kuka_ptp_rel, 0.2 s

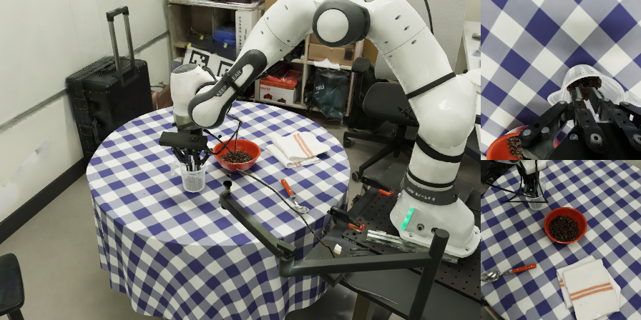R joints 12 43 7 -97 -10 139 90, 636 210 63, -1 -1 -100, 90 43 -1, 14. Camera -197 1018 855, 52 -65 -55, -78 -62 0

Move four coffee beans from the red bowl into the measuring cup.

PTP_REL {A1 -0.04, A2 0.02, A3 0.05, A4 0.05, A5 0.09, A6 -0.06, A7 -0.09}
GRIP(0.4)
